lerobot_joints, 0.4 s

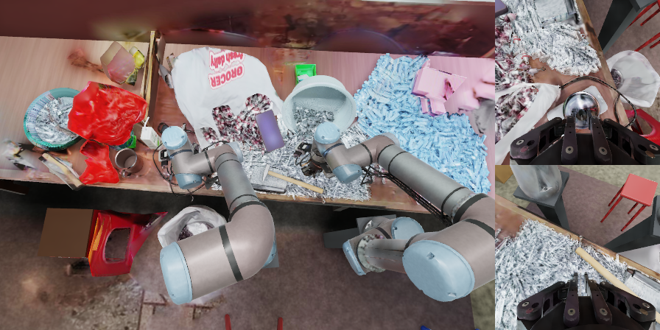R joints 109 -91 132 -118 -90 2, 268 -14 54, -19 -6 -98, -30 95 0, 15. L joints 105 -87 131 -134 -90 -43, 354 484 53, 1 1 -100, -86 52 0, 25. Camera 10 283 1208, 27 -2 -96, -9 -100 0
{"right_j1.pos": 108.8, "right_j2.pos": -91.4, "right_j3.pos": 132.0, "right_j4.pos": -118.3, "right_j5.pos": -89.6, "right_j6.pos": 2.3, "right_grip.pos": 17, "left_j1.pos": 105.2, "left_j2.pos": -87.4, "left_j3.pos": 131.3, "left_j4.pos": -133.8, "left_j5.pos": -90.1, "left_j6.pos": -43.1, "left_grip.pos": 28}

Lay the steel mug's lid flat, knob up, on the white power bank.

{"right_j1.pos": 108.8, "right_j2.pos": -91.4, "right_j3.pos": 132.0, "right_j4.pos": -118.3, "right_j5.pos": -89.6, "right_j6.pos": 2.3, "right_grip.pos": 17, "left_j1.pos": 105.2, "left_j2.pos": -87.4, "left_j3.pos": 131.2, "left_j4.pos": -133.5, "left_j5.pos": -90.1, "left_j6.pos": -43.1, "left_grip.pos": 45}
